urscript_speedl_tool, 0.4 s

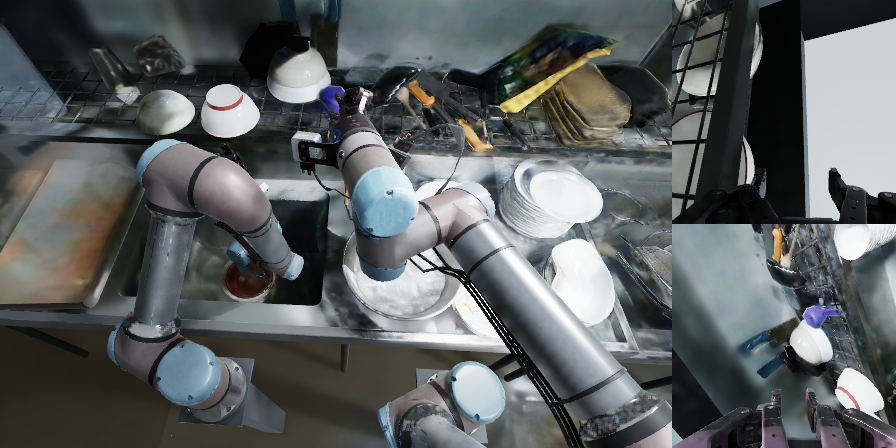R 0 431 544, -20 26 94, -46 83 -32, 27. L -323 702 706, -34 -88 33, -6 -33 -94, 63. Camera 1002, 0 83 55, 100 1 0

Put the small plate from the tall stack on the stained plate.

speedl(in_tool([0.000, 0.000, 0.000, 0.00, 0.00, 0.00]), a=5) # right
rq_move(178) # right
speedl(in_tool([0.000, 0.013, -0.001, 0.00, -0.01, 0.00]), a=5) # left
rq_move(1) # left
